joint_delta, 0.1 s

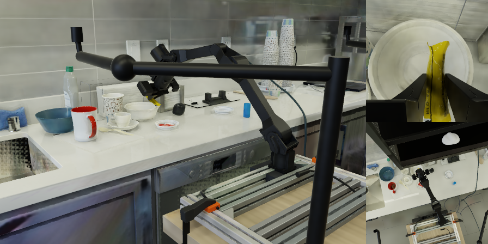R joints 10 130 118 -36 1 3, 592 106 94, 66 10 -74, 12 -99 -2, 17. Camera -594 855 397, 76 -59 -28, -61 -79 0

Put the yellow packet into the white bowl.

R515532547505490466495
